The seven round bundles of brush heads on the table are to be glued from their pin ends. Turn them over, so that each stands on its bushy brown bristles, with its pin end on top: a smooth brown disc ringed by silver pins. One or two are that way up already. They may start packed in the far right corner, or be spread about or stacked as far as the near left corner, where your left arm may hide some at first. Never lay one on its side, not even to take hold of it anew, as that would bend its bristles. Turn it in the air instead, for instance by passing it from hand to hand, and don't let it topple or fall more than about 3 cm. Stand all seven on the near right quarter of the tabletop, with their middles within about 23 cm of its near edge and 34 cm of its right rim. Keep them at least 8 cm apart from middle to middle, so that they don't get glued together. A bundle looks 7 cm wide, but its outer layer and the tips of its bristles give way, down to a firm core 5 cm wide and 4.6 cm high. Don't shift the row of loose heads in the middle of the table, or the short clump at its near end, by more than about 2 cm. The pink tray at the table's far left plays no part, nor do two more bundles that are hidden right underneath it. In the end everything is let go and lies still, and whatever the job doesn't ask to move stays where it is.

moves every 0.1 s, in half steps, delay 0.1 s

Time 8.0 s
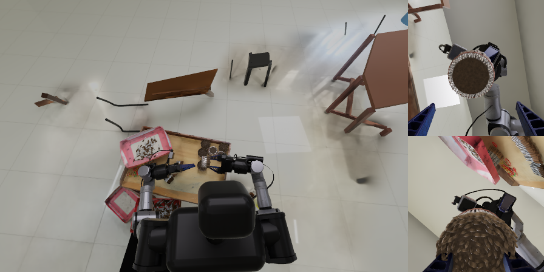C563 R506761335405520526494566425049e584750256 L489762331597493524498402479088e430748256

R499498496
hold
hold
hold
L529502499499486496500
L556502500500472494500
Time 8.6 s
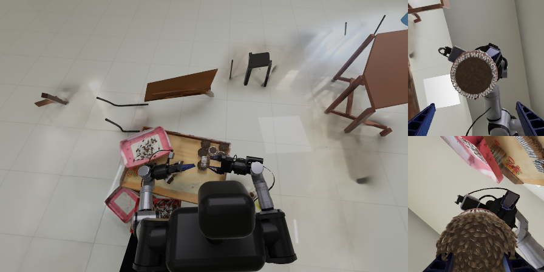C563 R506761335405520526493565424049e586750255 L491761332596492528498402479088e433749252

L563502504500466494500
L558496515500462492500
L552492522498464491486e541510436
Re516494502 L545492526500468494486e529504450
Re516494502 L526498511500484498460
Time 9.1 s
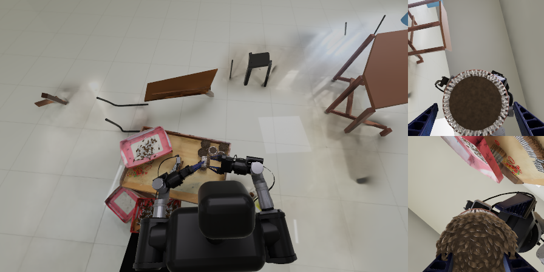C563 R506761335405520526492565424049e586750255 L505761336583486554498402479079e445754237

L510500501499496498462
L496502501500498500476
L498500501500498500489
L498500501500500500489
L498500501500500500489
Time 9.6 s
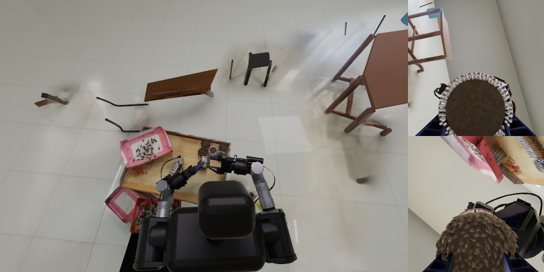C563 R506761335405520526493565424049e588749256 L507761336580485558498402479050e447754234

R500500500500500500540
R500500500500500500540
R502500500500500500529 Le469496500
R502500500500500500509 Le461494500
R526496494 L481508493499502504490
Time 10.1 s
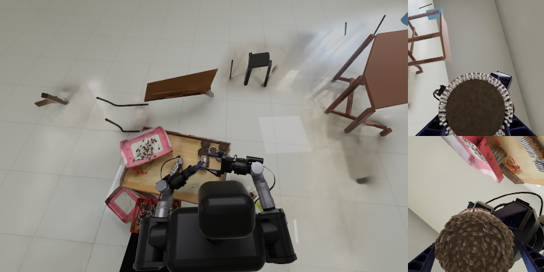C563 R506761335405520526493565424087e588749255 L507761337580485558497402479050e444754234

R549492486 L458506494501500504490
R553512487501500496500 L453518482505502520490
R540532488503498495500 L465526466509506531490e431478480
R516548494508494485500 L477526459510508535490e430474474
R496554499512490476500 L486526457511508536490
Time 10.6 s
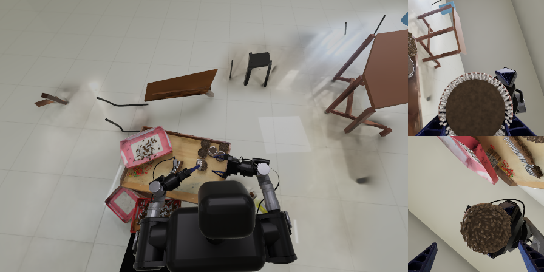C563 R515766332406524525498568426087e592748254 L498766331584499554516405474050e433751231

R481548501518488471500 L490524458512508534490
R481546503518488471500 L490526458512506534490
R476542504518486471500 L494524457510508534490
R476542506518486471500 L497524454510508534490
R476538504518486471500 L497522454512508534490
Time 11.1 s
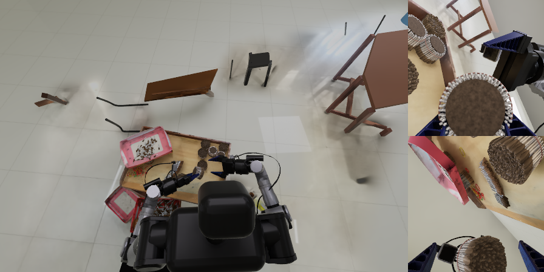C563 R511777333412543520522575437087e593746259 L495773322584520550541416464050e424746225

R479536503518486471500 L500522452510508534490
R481530503520486472500 L499522454510510534490
R483526502520488472500 L502522453511510532490
R485522502518488471500 L502524453511510532490
R485520502518486471500 L504524452511510532490
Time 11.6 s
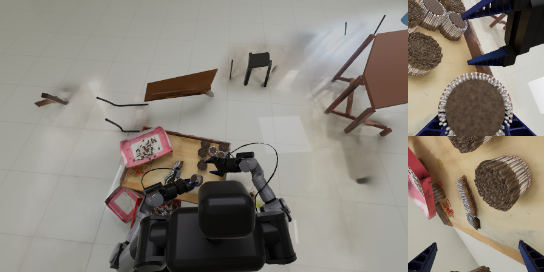C563 R506787334425563520550574455087e591745267 L492781311575545548565441452050e418740217

R487518501518486471500 L506524452511510532490
R488516499518486471500 L510526451509512531490
R490514499518486471500 L511528455509512529490
R490512499518486471500 L513530458511512530490
R490510499518486471500 L515534458509512529490
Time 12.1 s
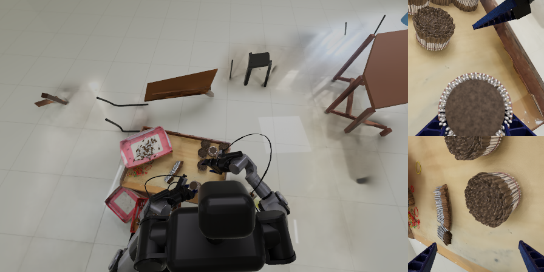C563 R504791335440577523571564472087e589743273 L489790304561562550577468444050e420738211

R490508499518484471500 L519534459508512527490
R490508498518486471500 L519538466509514529490
R492506498518486471500 L521542468509514529490
R492506498518486471500 L525548475506512518490
R494504500518486471500 L526558478502510509490
